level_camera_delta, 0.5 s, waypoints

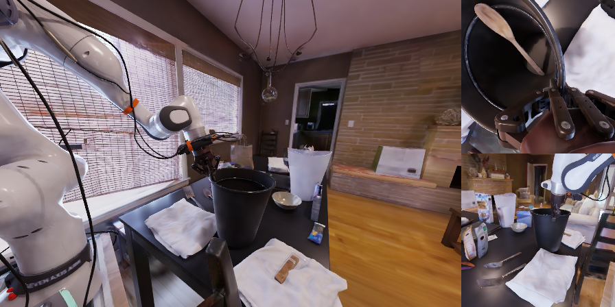R -77 241 592, 34 94 -4, -94 34 0, 12. Camera 510, 0 22 98, 100 -1 0

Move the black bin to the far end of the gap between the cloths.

R510512508504498494488
